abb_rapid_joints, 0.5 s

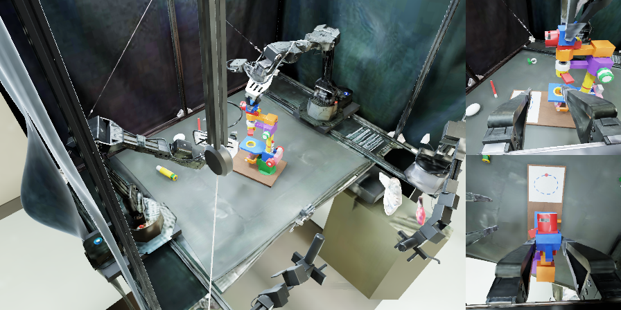R joints 5 13 -27 -16 97 72, 8 -25 298, 26 12 -96, 37 -93 -2, 35. L joints -26 -18 51 100 52 -123, 4 91 244, 44 -87 -22, -89 -45 1, 44. Camera -682 661 1017, 54 -46 -71, -66 -75 0
T_ROB_R: MoveAbsJ [5.3,13.5,-26.9,-16.1,96.9,71.7], vmax, fine, tool0;
T_ROB_R: g_MoveTo 35.4;
T_ROB_L: MoveAbsJ [-25.7,-18.3,50.8,100.5,51.5,-123.0], vmax, fine, tool0;
T_ROB_L: g_MoveTo 44.5;

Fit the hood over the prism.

T_ROB_R: MoveAbsJ [3.0,15.0,-29.6,-11.8,99.0,69.9], vmax, fine, tool0;
T_ROB_R: g_MoveTo 0.0;
T_ROB_L: g_MoveTo 45.4;
